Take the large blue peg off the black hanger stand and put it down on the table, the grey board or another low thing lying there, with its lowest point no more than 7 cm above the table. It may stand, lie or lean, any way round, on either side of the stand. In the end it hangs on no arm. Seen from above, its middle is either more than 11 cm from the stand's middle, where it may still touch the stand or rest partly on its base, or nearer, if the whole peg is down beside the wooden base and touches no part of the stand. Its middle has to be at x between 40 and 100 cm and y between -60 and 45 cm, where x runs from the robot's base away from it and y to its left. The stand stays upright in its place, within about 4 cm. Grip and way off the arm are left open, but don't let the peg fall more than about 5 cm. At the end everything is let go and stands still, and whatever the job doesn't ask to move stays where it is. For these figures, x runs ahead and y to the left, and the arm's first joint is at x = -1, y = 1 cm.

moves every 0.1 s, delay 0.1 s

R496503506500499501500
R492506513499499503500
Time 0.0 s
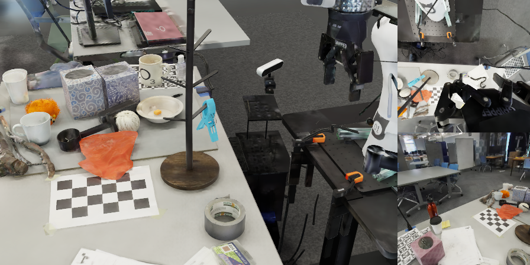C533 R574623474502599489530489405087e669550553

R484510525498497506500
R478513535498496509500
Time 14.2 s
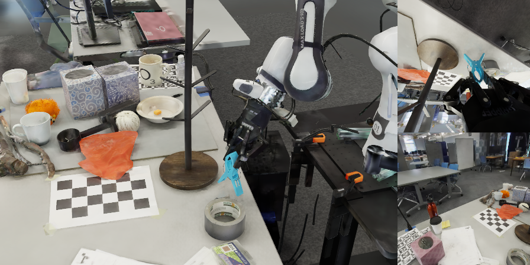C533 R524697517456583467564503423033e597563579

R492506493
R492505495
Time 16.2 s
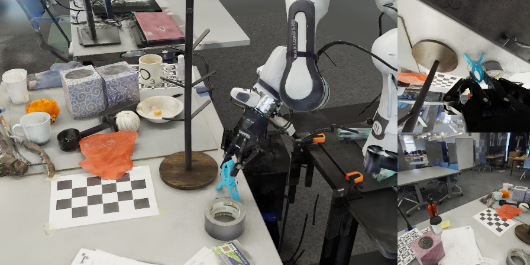C533 R522702515455583467562502421033e590569580

R500500500
hold
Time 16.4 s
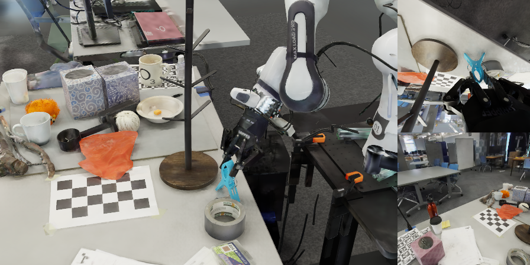C533 R521702515455583467562503421033e590569580

hold
R501500500500500500520
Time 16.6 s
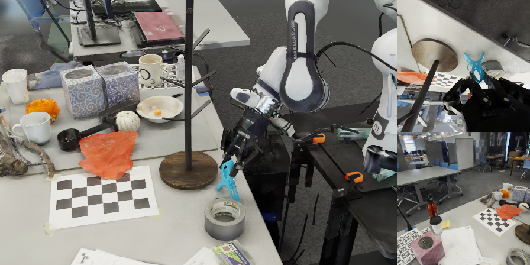C533 R521702515455583467562503421033e590569580

R501500500500500500520
R501500500500500500520
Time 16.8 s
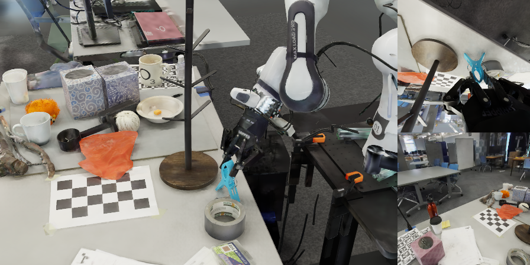C533 R521702515455583467562503421036e590569580

R501500500500500500514
hold
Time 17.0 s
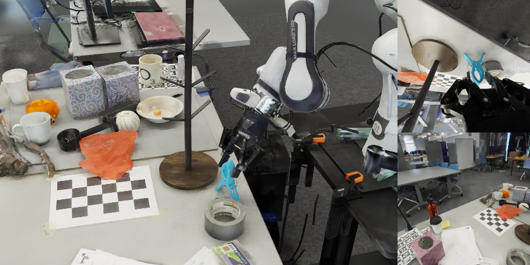C533 R521702515455583467561503421051e590569580

hold
hold
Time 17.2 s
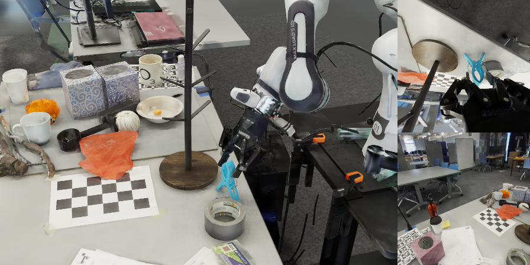C533 R521702515455583467561502421053e590569580

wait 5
R502493502500500500535
R505487504500500500535
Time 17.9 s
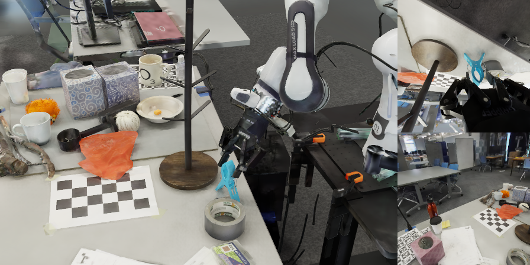C533 R521702515455583467561502421055e590569580

R511475509500500500532
R517465514501499499523
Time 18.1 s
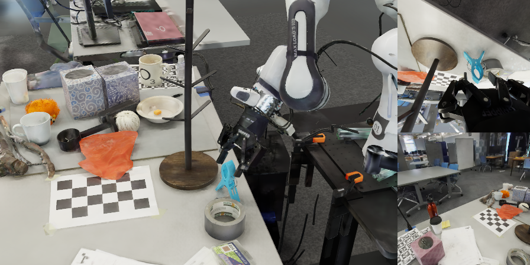C533 R521700514454582467561502421069e591568581

R522462517502499498514
R526463520503499497505
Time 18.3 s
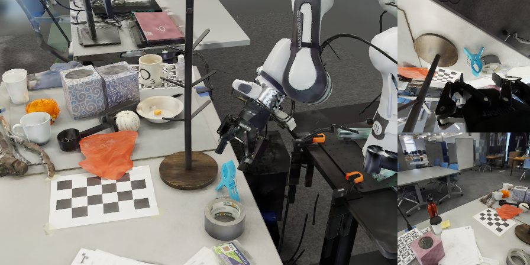C533 R521694515452580465561502421085e597565582

R527475519504500495500
R526486516505500494500
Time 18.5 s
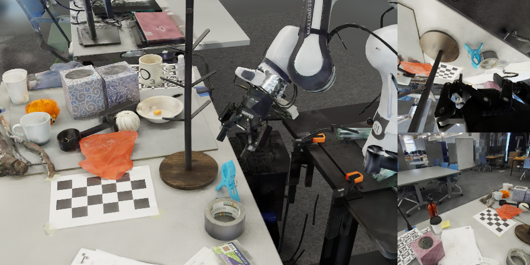C533 R522686517451579464561502421088e607559582

R522499511505500494500
R517506506504500494500
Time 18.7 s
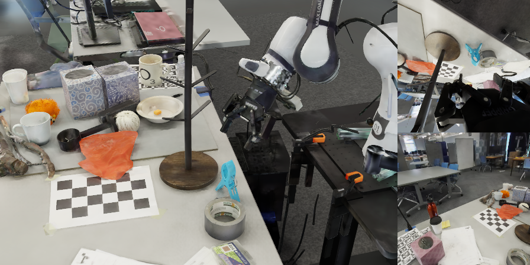C533 R524682519451580465561503421088e614555580

R514510503503500495500
R511510501502500495500
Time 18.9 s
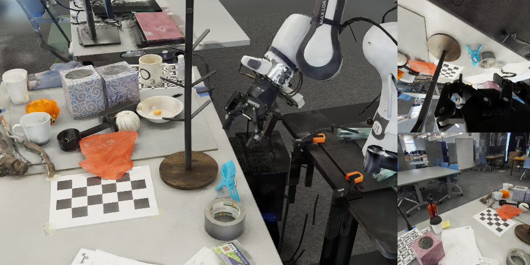C533 R526682519451581466561504421088e617554578

R510509501501500495500
R509509501501500495500
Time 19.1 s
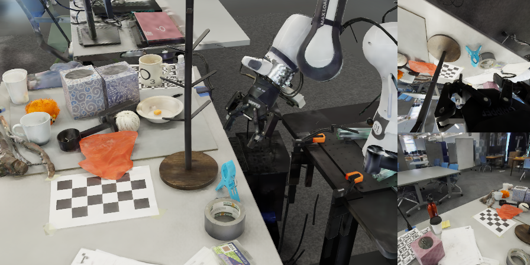C533 R526682520452581467561504421088e617553577

R507507502501500496500
R505505502
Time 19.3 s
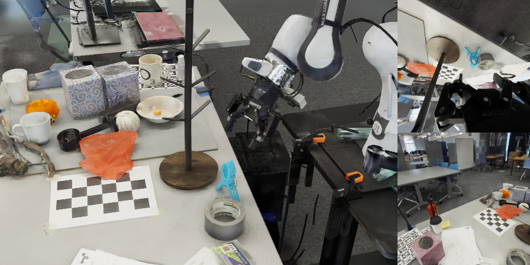C533 R527683519454582467561503421088e617553577

R502503501
hold
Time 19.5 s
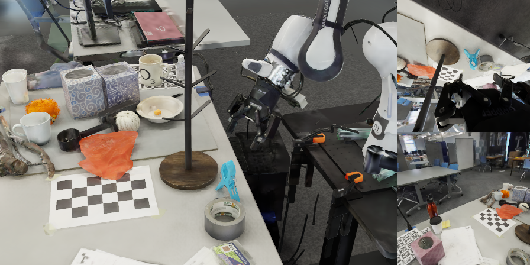C533 R528684520455583467561502421088e617552575

hold
hold
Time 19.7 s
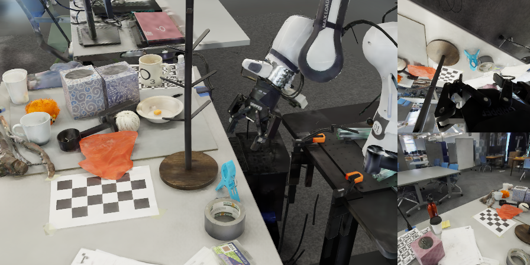C533 R529684520455583468561503421088e617552575

R499499499
R499499499
R499499499
R499499499
R499499499
R499499499
R499499499
R499499499
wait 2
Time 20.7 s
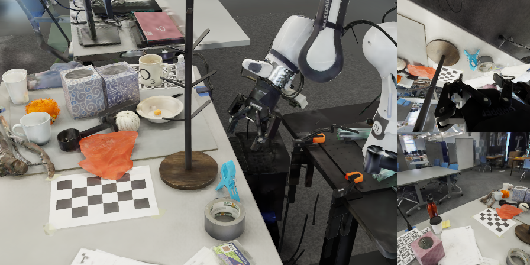C533 R529684520455583468561502421088e617552575

hold
hold
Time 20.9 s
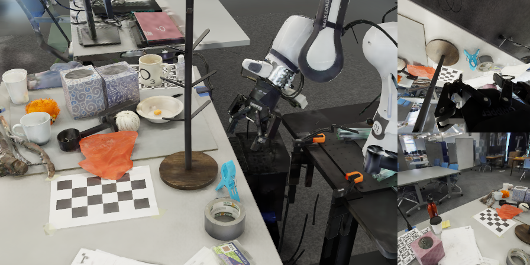C533 R529684520455583467561502421088e617552575

hold
hold
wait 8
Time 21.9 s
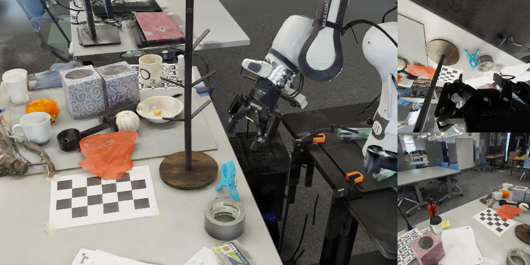C533 R528684520455583467561502421088e617552575

hold
hold
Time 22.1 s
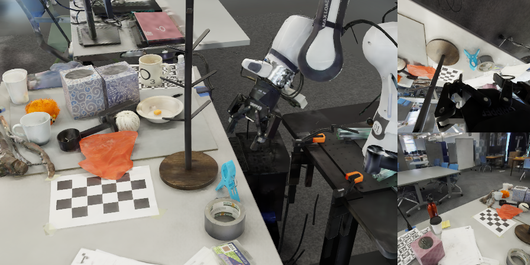C533 R528684520455583467562502421088e617552575

done
